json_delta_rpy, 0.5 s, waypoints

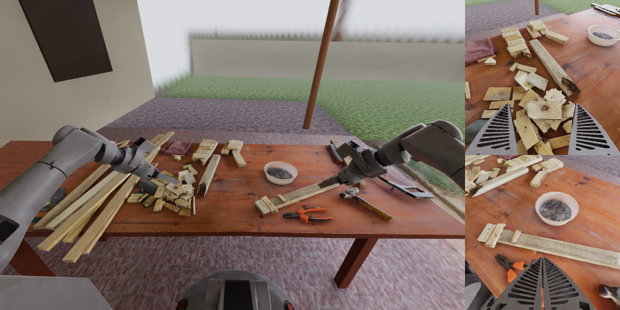R 364 -338 130, 45 36 -82, 62 -78 0, 0. L 417 310 118, 55 -38 -74, -57 -82 0, 119. Base. Camera -236 24 615, 86 0 -51, 1 -100 1

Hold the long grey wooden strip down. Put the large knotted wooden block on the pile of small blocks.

{"right": {"position": {"x": 0.1, "y": 0.0, "z": 0.1}}, "left": {"position": {"x": -5.6, "y": 3.4, "z": 4.4}, "rotation": {"roll": 0.2, "pitch": 0.2, "yaw": 0.0}, "grip": 1.00}}
